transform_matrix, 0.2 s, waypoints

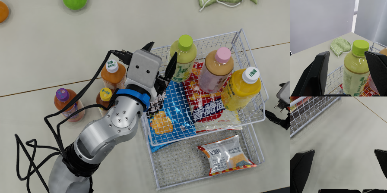R 316 -343 62, 66 34 -67, 60 -77 21, 82. L 388 -43 330, 77 -62 -15, -63 -78 -1, 47. Camera 90 60 942, 33 -7 -94, -22 -98 0
right matrix: 0.448 0.599 0.664 0.316 0.536 -0.774 0.337 -0.343 0.715 0.205 -0.668 0.062; gripper: 0.082
left matrix: 0.112 -0.630 0.768 0.388 -0.098 -0.776 -0.623 -0.043 0.989 -0.005 -0.148 0.330; gripper: 0.047

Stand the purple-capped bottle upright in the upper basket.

right matrix: 0.448 0.599 0.664 0.316 0.536 -0.774 0.337 -0.343 0.716 0.205 -0.668 0.062
left matrix: 0.110 -0.648 0.754 0.380 -0.092 -0.762 -0.641 -0.009 0.990 0.001 -0.143 0.320
